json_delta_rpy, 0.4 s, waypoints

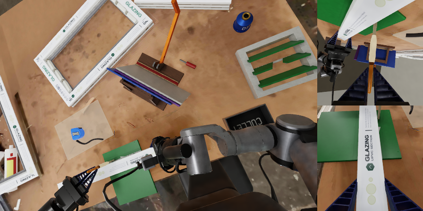R 189 140 20, 2 71 -71, 100 -2 0, 53. L 225 353 125, 40 -78 -48, 83 53 -18, 12. Camera 258 -78 692, 16 17 -97, -39 -89 -22

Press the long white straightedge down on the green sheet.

{"right": {"position": {"x": 0.1, "y": -0.1, "z": 0.0}, "grip": 0.11}, "left": {"position": {"x": -6.5, "y": -34.2, "z": -5.1}, "rotation": {"roll": 0.2, "pitch": 1.3, "yaw": 0.0}, "grip": 0.00}}
